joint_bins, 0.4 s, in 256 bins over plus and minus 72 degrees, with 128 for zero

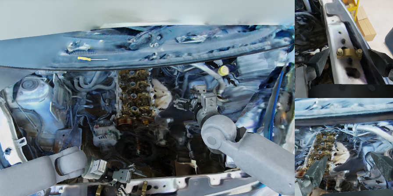R joints -80 -28 65 123 142 -22 43, 546 -219 1116, 81 12 -58, 14 -99 -1, 88. L joints 117 34 -78 -131 -73 6 36, 233 -23 957, -21 -78 -59, -97 25 1, 78. Camera 49 -42 1960, 50 -2 -87, -7 -100 -1

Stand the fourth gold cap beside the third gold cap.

128 128 128 128 128 128 128 255 120 117 127 127 117 140 115 224
